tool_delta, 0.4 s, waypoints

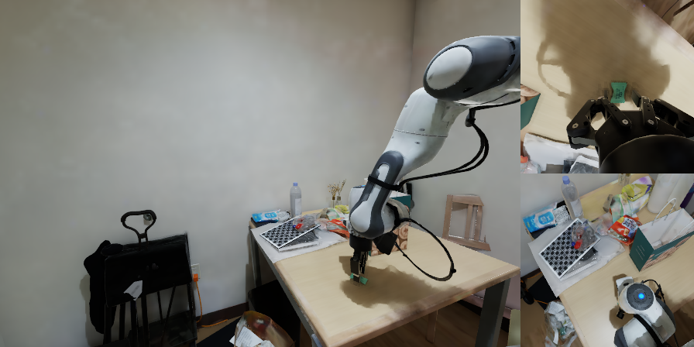R 357 500 626, -1 100 -1, -69 -1 -72, 58. Camera 520, -1 15 99, 100 4 0

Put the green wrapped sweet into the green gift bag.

R499498508502500501499
